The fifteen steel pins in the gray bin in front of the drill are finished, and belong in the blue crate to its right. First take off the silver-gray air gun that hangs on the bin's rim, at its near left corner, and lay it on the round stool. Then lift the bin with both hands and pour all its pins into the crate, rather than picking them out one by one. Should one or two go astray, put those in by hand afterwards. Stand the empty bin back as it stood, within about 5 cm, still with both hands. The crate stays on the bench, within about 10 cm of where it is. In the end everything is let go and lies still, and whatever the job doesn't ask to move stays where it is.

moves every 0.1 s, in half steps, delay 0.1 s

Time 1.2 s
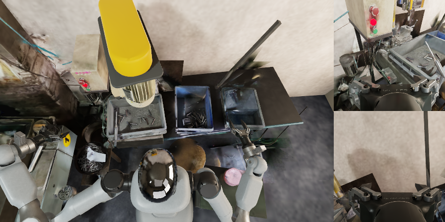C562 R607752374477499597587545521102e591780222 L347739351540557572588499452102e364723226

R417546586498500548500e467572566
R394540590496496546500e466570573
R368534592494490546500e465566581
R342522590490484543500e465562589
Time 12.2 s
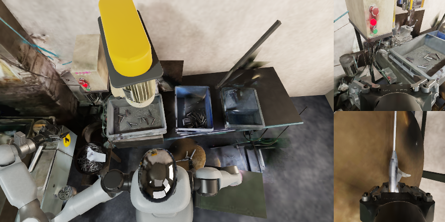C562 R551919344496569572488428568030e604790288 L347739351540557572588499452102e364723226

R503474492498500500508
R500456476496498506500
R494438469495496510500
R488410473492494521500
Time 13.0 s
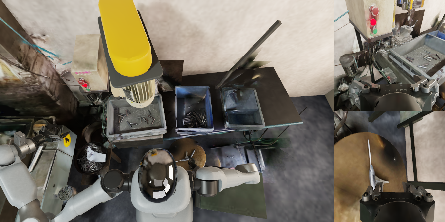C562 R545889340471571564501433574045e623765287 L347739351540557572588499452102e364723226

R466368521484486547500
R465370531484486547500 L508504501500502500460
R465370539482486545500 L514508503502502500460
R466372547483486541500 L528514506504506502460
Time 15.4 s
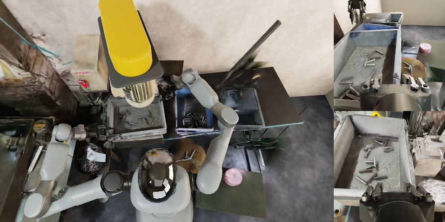C562 R483771423434575493485495599045e582721353 L416771354576560525525508403051e355727245

R438522553 L545524494500516502500
R459522533 L533516495500512502500
R472520520498502502500 L522512498500508500500
R491512511 L512506499
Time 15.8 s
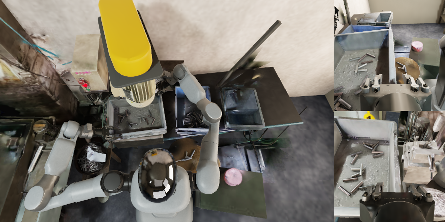C562 R471774433434575494486496599045e563721359 L424774353577561517515509401051e353727251

R498508504e490492501 L506504498e500510504
Re496488500 Le500510502
R506506500
R504504500
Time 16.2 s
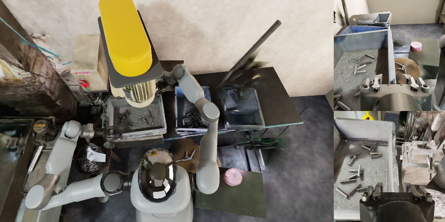C562 R470775433433574493486496599045e561721359 L425775353578561516514509401051e353728252

hold
hold
hold
R500512504502500500500 L506508502500498502500
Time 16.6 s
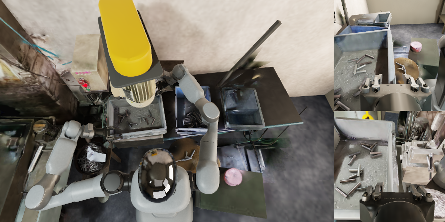C562 R470775434433574494486496599045e561721359 L425775353578561516514509401051e353728252

R495522508506498500500 L512516505
R485544509508498501500 L524532506500498500500
R477558506508498501500 L530544506498498500500
R470564498 L530548502
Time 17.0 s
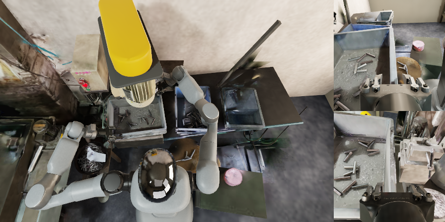C562 R468781436433574497486491599045e561723359 L428779355577562518516509402051e353727253

R470560496 L528544502
R478542498502500500490 L518534501500500498486
R488530501502500500490 L512524499500500498486e500510502
R494514500500500500460 L506512500500498500460e500514500
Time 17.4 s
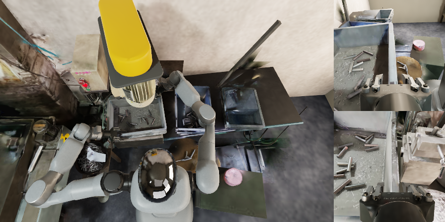C562 R464791435433574497485490598041e558729360 L432787355577561518516508402043e352727256

R496508502500500498462 L504502502500498500461
R496502500500500498474 L502500502500500500472
R498502502502500500475 L500500500500500500481
R498502502502500500475 L500500500500500500481
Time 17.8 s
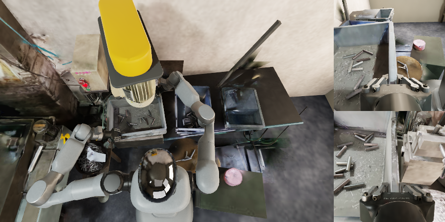C562 R463792435433574497485490598025e557729360 L433788355577562518516508402020e352728255

R498502502502500500475e498492500 L502500502500500500481
L500500502
L500500500
hold
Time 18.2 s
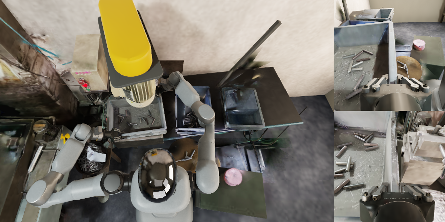C562 R463792435432574497485490598025e557728360 L433788355577562518516508402020e352728256

hold
R504492496 L504490498
R508482495 L506482495
R521468486500502498490 L515468489502504500490
R532454482502506500490 L519456489506504498490
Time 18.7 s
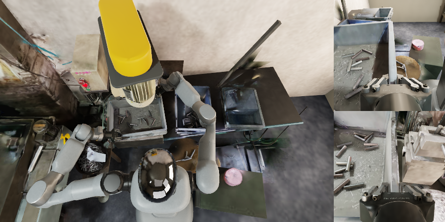C562 R464791433433574497485491598025e561727359 L434788353576562516516506401019e352728255

R550444474502508502490 L531450486508506499490
R561444467500508502490 L538450479506508498490
R575438460498510502490 L548448476508510499490
R584434455500512502490 L554450474510510499490
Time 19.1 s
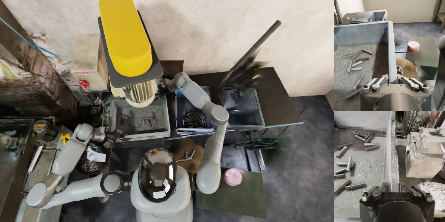C562 R474784427434575500490492599024e577723355 L440781349577562513510508401019e352729254

R596434454500512502490 L562452475512512499490
R600434454500512502490 L566454479512514499490
R606434460506514504490 L569460486514514501490
R609436465510516505490 L573464490514514501490
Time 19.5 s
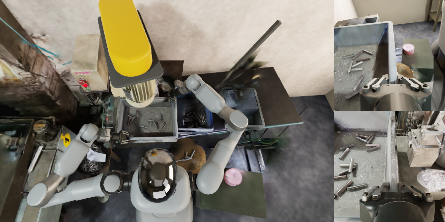C562 R494774418434575504499493600022e598718343 L452774343578562510501514401020e352729256

R611440471513516507490e598476404 L576470500516514501490
R612438481517514507490e586478401 L575472512518514503490
R614442499519514508490 L578480532522514504490
R615446515523514508490 L580488551526514506490
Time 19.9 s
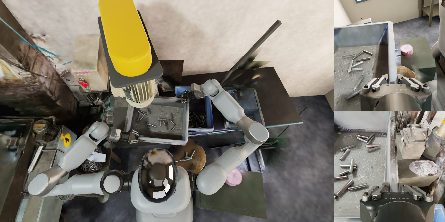C562 R516764413432571518510485598021e616715326 L468770343577563508491523403020e351727270

R609454541527514510490 L576498578528514506490
R604458557529514510490 L570504598530512506490
R591466570529512510490 L561510609530510506490
R582472575529512512490 L555512615530510506490
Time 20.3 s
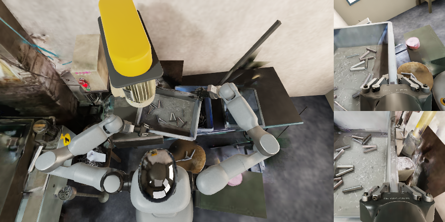C562 R538757421431563536519468593021e625718313 L482772358574566513480539410019e354721295

R574478576529512512490 L548514620529510508490
R572480574527510512490 L544512620528510506490
R570480574529512512490 L542510622530510506490e549500588
R568482574529514512490 L540510626530510506490
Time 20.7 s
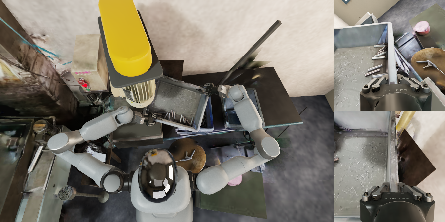C562 R554756438430547554530451582021e627722310 L492779384570569521468556423019e364718319

R571484566531514513490 L540506626530512506490
R573486562531516513490 L538502625532514507490
R576492550531518515490 L538500623531518509490
R579496543531520515490 L540498622531520511490
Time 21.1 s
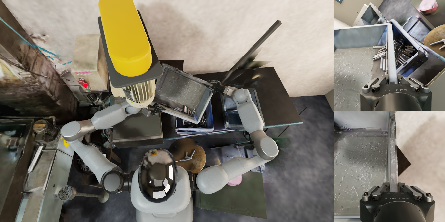C562 R566755448432531567540439569020e627726309 L498783405567569528458566437019e374718332

R582496527531524517490 L543492614531522511490
R581496515531524517490 L543488608531522511490
R576496498529524514490 L545482594529522508490
R569494490529524514490 L541478584527522508490
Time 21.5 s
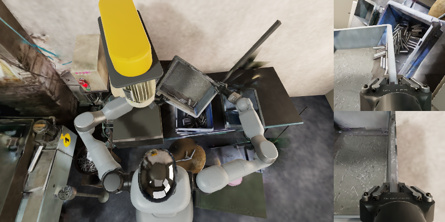C562 R584757453444507582557431545021e629731303 L507785428565569532441572463019e389717345

R558492481529522512490 L539474569528522506490
R552488476529520510490 L537472561528520504490
R544482471529518510490 L538468551528518502490
R541480467527518508490 L536466545528518502490
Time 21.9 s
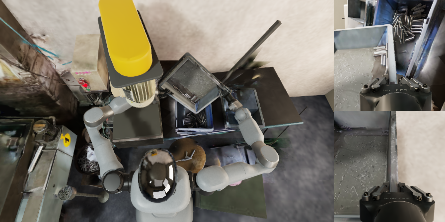C562 R593758449455489588566429525021e631734298 L512784439565567535434573483019e398716350

R533474463530518506490 L535462539528518500490e527484510
R529470460532518505490e504520476 L533460535530518498490e521486508
R524466456532516505490e502520478 L532456529530516496490
R520462455532514503490 L532452523531516494490
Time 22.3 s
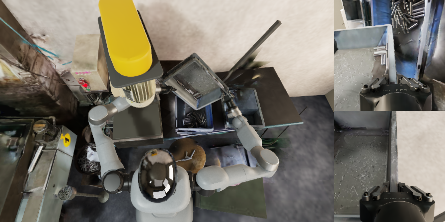C562 R599756441466470589569427502021e632737294 L517780447568561540431572506019e402715352

R516458453532514501490 L531450519531516492490
R512456453532514501490 L527450514531514492490
R506454450532512499490 L525446510531512490490
R502452450532512497490 L523444508531512490490
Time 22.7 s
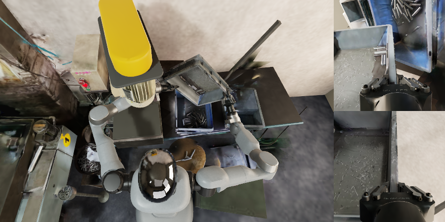C562 R602751431474452584566428480021e632739292 L521774450574551544434570529019e403715352

R498450450534512497490 L520442506531512488490
R494450449535510495490 L518440503531512486490
R490452449533510495490 L514442499531512486490
R490452449533510495490 L512440497531512486490e492492495
